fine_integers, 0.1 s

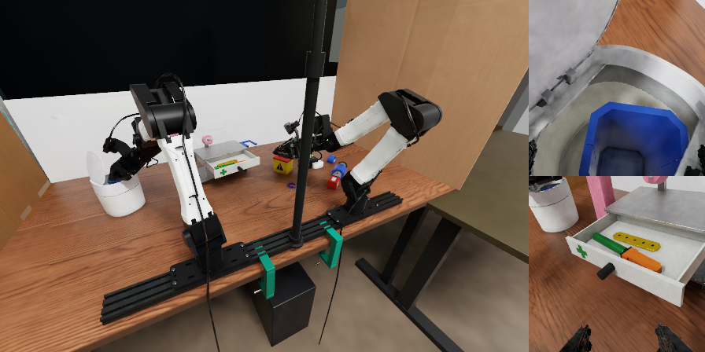R 284 -93 186, 58 77 -26, 77 -62 -14, 35. L 432 467 154, 35 76 -55, 92 -40 3, 84. Camera -386 284 528, 77 -37 -51, -43 -90 0
28413,-9335,18611,-19419,-8019,-13783,3502,43159,46720,15392,-19938,-13307,-11081,8429

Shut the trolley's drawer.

30587,-5146,18100,-22664,-4971,-13029,3404,37338,43918,18883,-20505,-12761,-11662,8420
